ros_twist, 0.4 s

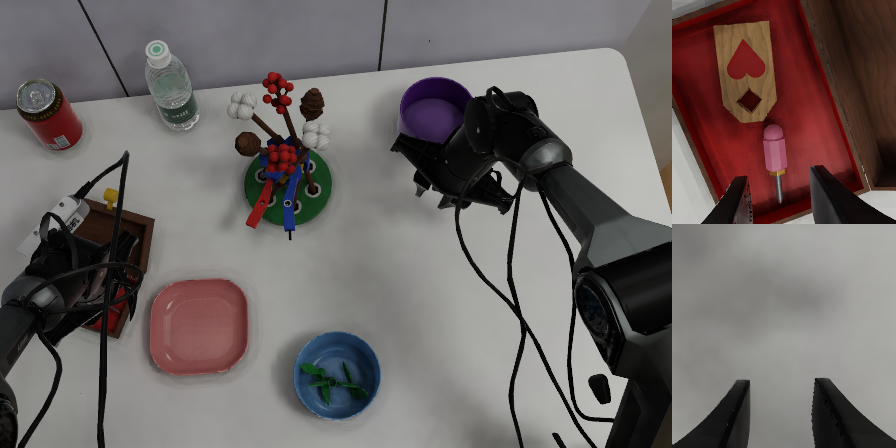R 389 -176 102, 6 19 -98, -55 -81 -19, 28. L 314 281 56, 13 16 -98, 77 -63 0, 29. Camera 17 -1 1018, 35 -4 -94, -12 -99 0

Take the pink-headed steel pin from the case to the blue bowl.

right_twist: {linear: {x: 0.000, y: 0.000, z: 0.000}, angular: {x: 0.00, y: 0.00, z: 0.00}}
right_gripper: {position: 0.028}
left_twist: {linear: {x: 0.008, y: 0.010, z: -0.067}, angular: {x: 0.00, y: 0.00, z: -0.04}}
left_gripper: {position: 0.028}
